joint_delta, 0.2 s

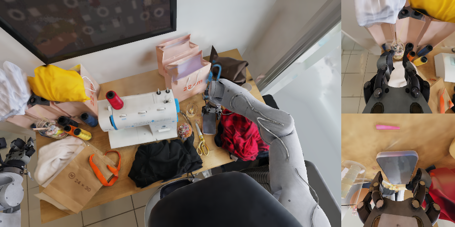R joints -7 -59 -23 -47 34 34 65, 449 -299 17, -22 9 -97, -39 -92 1, 88. L joints 101 -14 -100 -87 12 -7 -18, 511 568 272, 87 -1 -49, -1 -100 1, 21. Camera 213 23 1015, 30 -10 -95, -29 -96 0

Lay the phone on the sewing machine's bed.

R498497500502501495502507 L500500500500500500500501
